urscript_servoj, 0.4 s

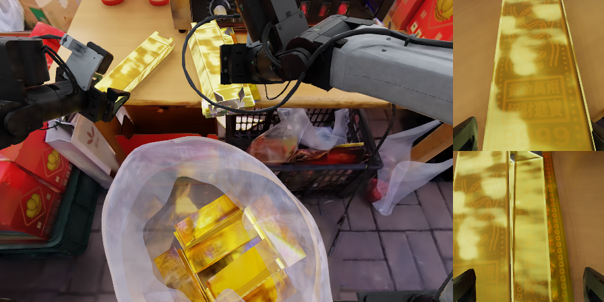R joints 38 113 95 -26 12 27, 450 -42 67, 67 26 -69, 18 -97 -18, 79. L joints -9 92 51 5 13 21, 436 237 27, 75 -36 -56, -53 -83 -16, 71. Camera 38 6 450, 49 -2 -87, -3 -100 1
servoj([0.6662, 1.9753, 1.6495, -0.4615, 0.2136, 0.4641]) # right
rq_move(49) # right
servoj([-0.1637, 1.6055, 0.8988, 0.0939, 0.2340, 0.3611]) # left
rq_move(70) # left

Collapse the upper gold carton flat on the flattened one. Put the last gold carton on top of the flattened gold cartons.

servoj([0.6438, 1.9249, 1.4940, -0.2868, 0.2032, 0.4217]) # right
rq_move(47) # right
servoj([-0.1589, 1.6051, 0.8850, 0.1232, 0.2375, 0.3639]) # left
rq_move(94) # left
